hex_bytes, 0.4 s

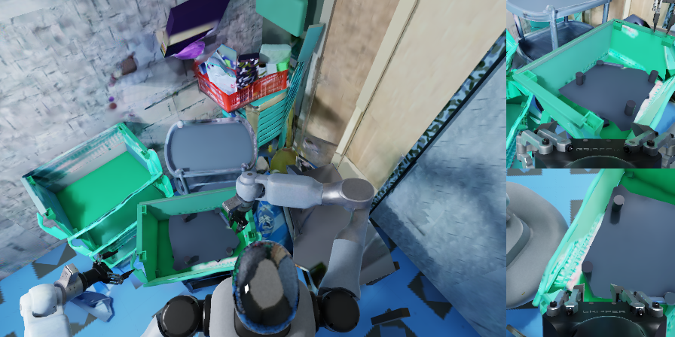R -61 1155 455, -21 96 -17, -61 0 79, 38. L -466 1128 319, 49 64 59, 77 0 -64, 103. Camera 1430, 2 83 55, 100 -2 0

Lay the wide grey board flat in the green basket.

2B279F5D160492CD32493800800800800800800000
